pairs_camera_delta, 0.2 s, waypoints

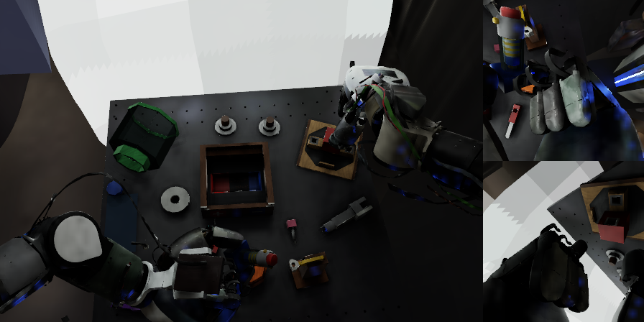R 176 -63 739, -63 21 75, -28 83 -48, 48, tips 40 107 68, 42 34 75, 23 74 2, 36 73 -13, 47 71 -29. L -2 133 584, 60 -41 68, 35 91 23, 32, tips 35 -100 77, 32 -40 80, 25 -73 17, 41 -70 5, 56 -67 -8. Camera 690, 0 -50 -86

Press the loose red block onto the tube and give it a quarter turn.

R: position x=+1 y=+5 z=+6 rotation rx=-0.4 ry=+0.9 rz=+0.5 grip=+7 thumb thumb_x=+0 thumb_y=+0 thumb_z=+0 index index_x=+0 index_y=+0 index_z=+0 | L: grip=-32 thumb thumb_x=+0 thumb_y=+0 thumb_z=+0 index index_x=+0 index_y=+0 index_z=+0
